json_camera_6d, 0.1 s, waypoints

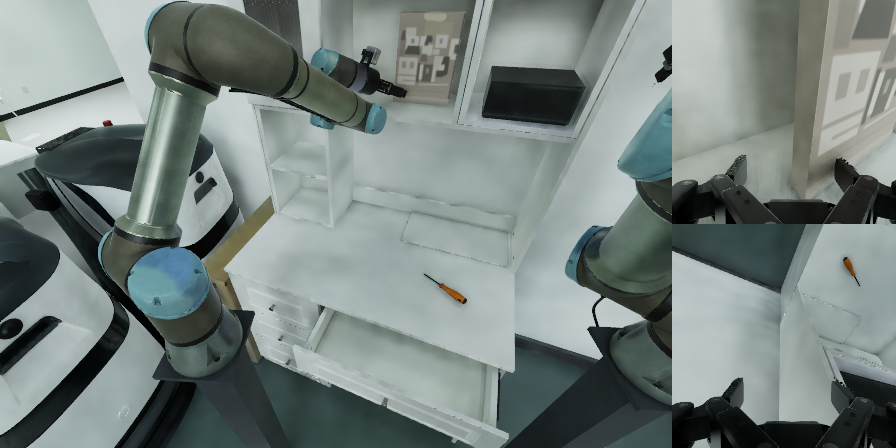R 678 -285 603, 5 36 93, -100 0 6, 88. L 195 -435 1006, 76 -6 65, 58 52 -63, 88. Camera 870, -4 -76 -65
{"right": {"position": [0.678, -0.285, 0.603], "rotation": [-0.025, 0.934, -0.356, -0.998, -0.005, 0.057], "gripper": 0.088}, "left": {"position": [0.195, -0.435, 1.006], "rotation": [0.299, -0.853, -0.427, 0.578, 0.518, -0.630], "gripper": 0.088}}

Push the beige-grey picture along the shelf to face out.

{"right": {"position": [0.678, -0.285, 0.603], "rotation": [-0.025, 0.934, -0.356, -0.998, -0.005, 0.057], "gripper": 0.088}, "left": {"position": [0.195, -0.438, 1.010], "rotation": [0.299, -0.855, -0.424, 0.581, 0.515, -0.630], "gripper": 0.088}}
